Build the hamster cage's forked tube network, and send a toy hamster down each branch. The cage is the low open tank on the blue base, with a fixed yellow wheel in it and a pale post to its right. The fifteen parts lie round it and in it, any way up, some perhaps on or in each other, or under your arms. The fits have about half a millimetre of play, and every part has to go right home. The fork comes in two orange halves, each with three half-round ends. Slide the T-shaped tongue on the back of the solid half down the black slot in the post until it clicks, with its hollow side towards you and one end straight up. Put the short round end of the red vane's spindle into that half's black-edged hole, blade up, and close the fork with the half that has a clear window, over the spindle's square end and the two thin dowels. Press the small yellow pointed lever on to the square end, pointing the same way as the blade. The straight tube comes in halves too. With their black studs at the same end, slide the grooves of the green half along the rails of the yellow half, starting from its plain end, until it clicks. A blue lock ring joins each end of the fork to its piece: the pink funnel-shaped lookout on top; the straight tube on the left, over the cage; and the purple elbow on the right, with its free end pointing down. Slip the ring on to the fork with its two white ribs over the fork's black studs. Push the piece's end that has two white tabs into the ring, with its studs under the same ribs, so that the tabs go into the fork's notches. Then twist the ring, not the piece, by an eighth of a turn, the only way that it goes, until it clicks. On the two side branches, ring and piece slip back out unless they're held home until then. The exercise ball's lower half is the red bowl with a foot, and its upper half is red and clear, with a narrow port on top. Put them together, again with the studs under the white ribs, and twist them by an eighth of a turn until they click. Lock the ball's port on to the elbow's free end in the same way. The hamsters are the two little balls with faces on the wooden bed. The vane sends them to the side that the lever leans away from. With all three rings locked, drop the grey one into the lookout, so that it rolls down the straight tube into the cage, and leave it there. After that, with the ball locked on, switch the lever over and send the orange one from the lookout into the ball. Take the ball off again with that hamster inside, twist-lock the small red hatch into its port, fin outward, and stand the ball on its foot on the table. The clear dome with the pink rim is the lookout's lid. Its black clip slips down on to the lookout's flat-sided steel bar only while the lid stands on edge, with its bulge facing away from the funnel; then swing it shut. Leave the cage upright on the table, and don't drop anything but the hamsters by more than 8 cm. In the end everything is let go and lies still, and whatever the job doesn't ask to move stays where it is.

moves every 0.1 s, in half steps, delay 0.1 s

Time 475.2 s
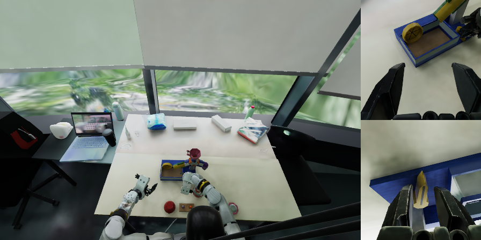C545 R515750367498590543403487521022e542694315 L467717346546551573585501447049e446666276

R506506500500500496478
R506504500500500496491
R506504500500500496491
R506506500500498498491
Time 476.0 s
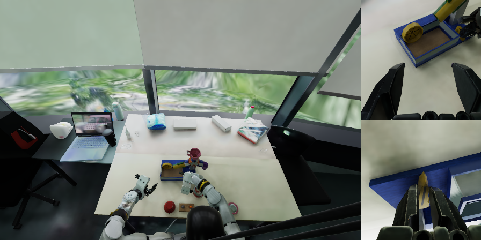C545 R515750368498590543403487521010e542694315 L467717346546551573585501447049e446666276

R506506498
R506504500
R504506500
R506506500
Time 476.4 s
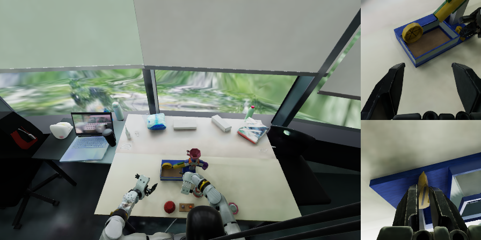C545 R515750368497590543403487521010e542694315 L467717346546551573585501447049e446666276

R504506500
R504506498
R506506498
R504504498
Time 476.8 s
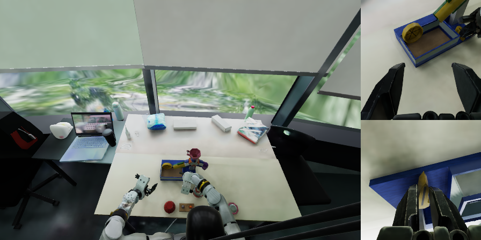C545 R515750368497590543403487521010e542694315 L467717346546551573585501447049e446666276

R506504500
R506506500
R504506500
R504468496
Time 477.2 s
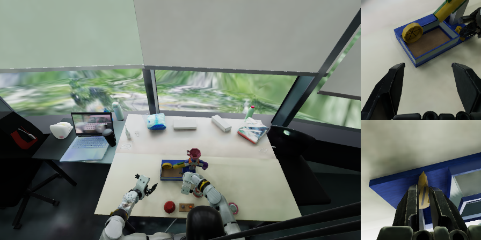C545 R515750368497590543403487521010e543693315 L467717346546551573585501447049e446666276

R504432494498500500491
R495434476495496518491
R482456457490492537491
R484476449486492545491
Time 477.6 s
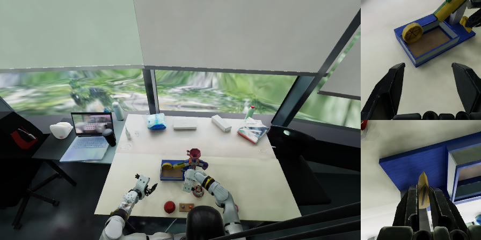C545 R518741367494590543404483521010e551689317 L467717346546551573585501447049e446666276

R475482447486490547491
R476482455486494549491
R480480461488496549491
R482478465488496549491
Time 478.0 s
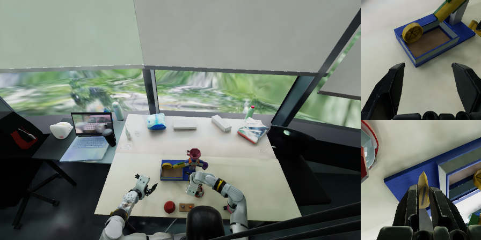C545 R517739359470589535410461521010e565690315 L467717346546551573585501447049e446666276

R484478469488498549491
R483476471486498549491
R485476471486500549491
R487474473488502549491
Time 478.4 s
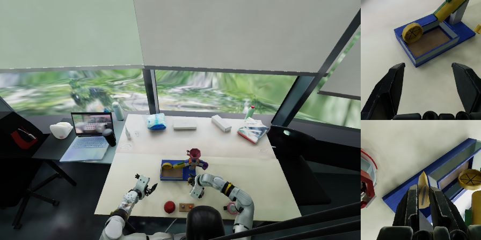C545 R517738354448580528424441526010e574693312 L467717346546551573585501447049e446666276

R489474475488504551491
R489472477488504551491
R491472478488506549491
R491472480488506547491
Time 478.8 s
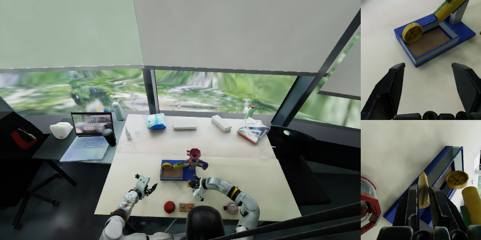C545 R516736349429566525443425533010e580697308 L467717346546551573585501447049e446666276

R493472482488508545491
R493472484488508543491
R495474486488510541491
R495474488490510539491
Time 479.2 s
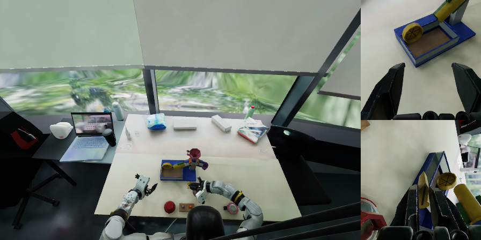C545 R516733346416549525464417542010e583700304 L467717346546551573585501447049e446666276

R498474490490510537491
R498474490490510535491
R500476490490512535491e509526476
R500476490488514537491e509530474
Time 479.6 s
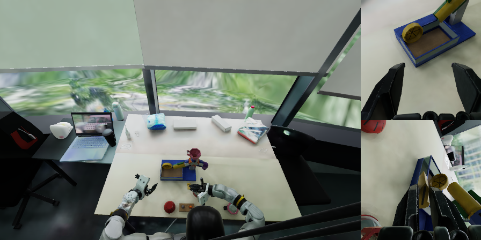C545 R516732344410535527482415550010e585704300 L467717346546551573585501447049e446666276

R500474492488514539491
R498470492488516543491
R498472490486518545491
R500472490484518545491
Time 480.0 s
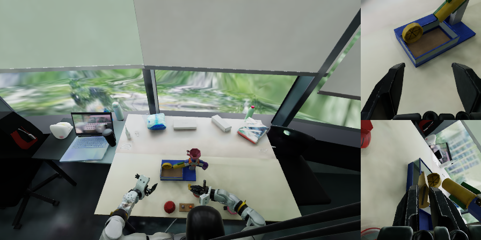C545 R516730342408518534505418557010e587708295 L467717346546551573585501447049e446666276

R500472492482520543491
R502472492482520541491
R502474492482520541491
R502476494482522539491
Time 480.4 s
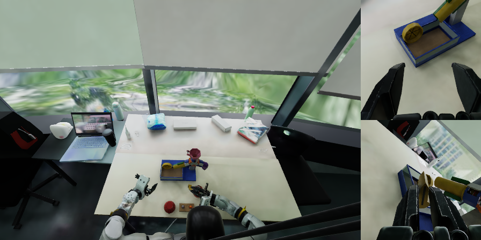C545 R517727341411502545530428563010e587712290 L467717346546551573585501447049e446666276

R502478496480522537491
R504478496480524537491
R504480498478524537491
R504480498478524537491
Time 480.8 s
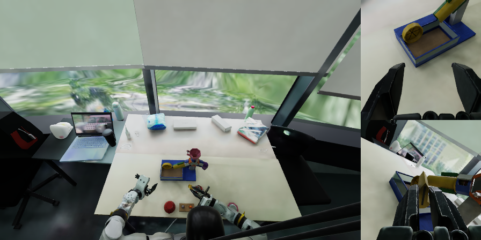C545 R517724340419490557552444564010e587716286 L467717346546551573585501447049e446666276

R506480498476524535491
R506482498476526535491
R504484498476526533491
R504484500473526531491
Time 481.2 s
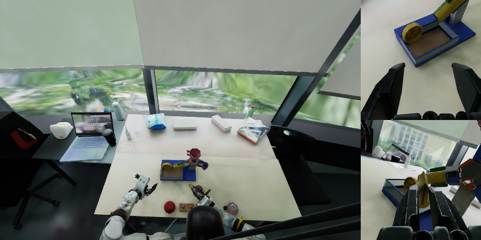C545 R518721341431484571571464560010e586719282 L467717346546551573585501447049e446666276

R506486502473526531491
R506486502471526531491e479526479
R506488504471526529491
R508486506469526527491
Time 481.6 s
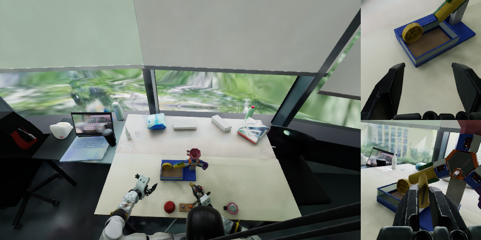C545 R519719342447485584585486551010e583723280 L467717346546551573585501447049e446666276

R508488506469526525491
R506490506467524526491
R506490508467524526491
R505490512467524524491
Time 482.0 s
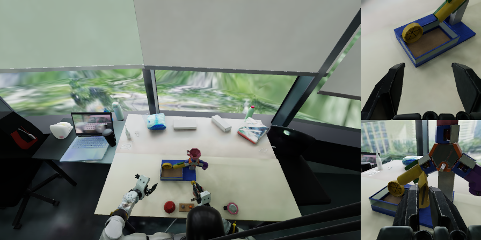C545 R521716345464495593593507536010e578726281 L467717346546551573585501447049e446666276

R505492514465524522491
R505494518465524520491
R507496518463524518491
R507498524465522516491
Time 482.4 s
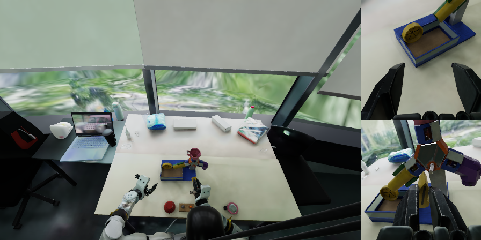C545 R522713349480509597595524518010e570728286 L467717346546551573585501447049e446666276

R507502524469520512491
R507506524472516509491
R503508512482508507491
R500506508486504505491
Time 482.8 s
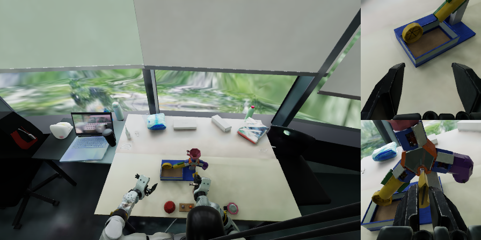C545 R524712354491524597595532501010e562726293 L467717346546551573585501447049e446666276

R498504508490504502491e476500505
R494502510490504504491e472500507
R496504510490504502491
R499500512492504502491
